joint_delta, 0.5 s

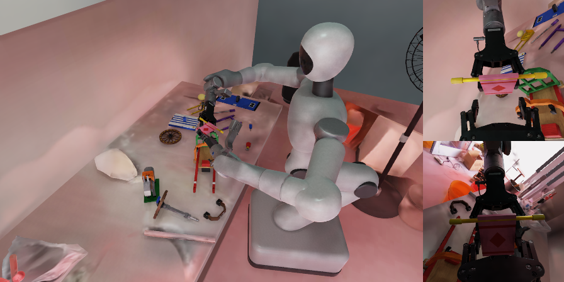R joints 71 40 -74 -78 37 -27 52, 475 36 265, -2 96 -28, 71 21 68, 58. L joints -90 66 108 -103 -38 -23 -14, 475 84 254, 44 -88 -20, -70 -20 -68, 70. Camera 349 975 1016, 8 -74 -66, -99 -11 0

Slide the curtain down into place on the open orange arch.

R501500501499501500500459 L507470500506503517525501
